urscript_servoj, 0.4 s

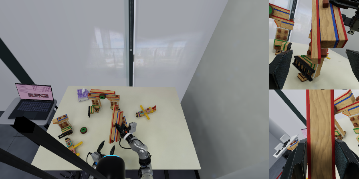R joints -37 -9 -1 -28 75 45 -24, 342 4 245, 77 63 9, 54 -58 -61, 31. L joints 17 18 -17 -33 -25 -11 -9, 251 68 149, 87 -40 29, -48 -83 28, 80. Camera -62 -68 1000, 68 -4 -73, -3 -100 2
servoj([-0.6419, -0.1533, -0.0141, -0.4821, 1.3134, 0.7826, -0.4162]) # right
rq_move(157) # right
servoj([0.2881, 0.3107, -0.2899, -0.5764, -0.4438, -0.1922, -0.1537]) # left
rq_move(5) # left

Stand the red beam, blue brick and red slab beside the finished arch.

servoj([-0.6434, -0.1533, -0.0141, -0.4821, 1.3134, 0.7820, -0.4192]) # right
rq_move(255) # right
servoj([0.2345, 0.2710, -0.3464, -0.5741, -0.4249, -0.1616, -0.1366]) # left
rq_move(2) # left
